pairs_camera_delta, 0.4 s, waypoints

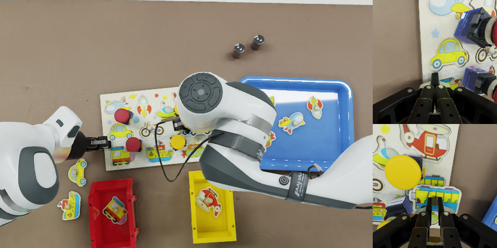R 33 2 815, 2 15 99, 98 -21 1, 12. L -223 59 846, 43 7 90, 89 -16 -42, 0. Camera 867, 1 -14 -99

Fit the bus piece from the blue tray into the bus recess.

R: position x=-6 y=+3 z=+8 rotation rx=+0.5 ry=-1.4 rz=+0.2 grip=-12 | L: position x=+0 y=+2 z=+14 rotation rx=-0.6 ry=-0.7 rz=+0.3 grip=-1
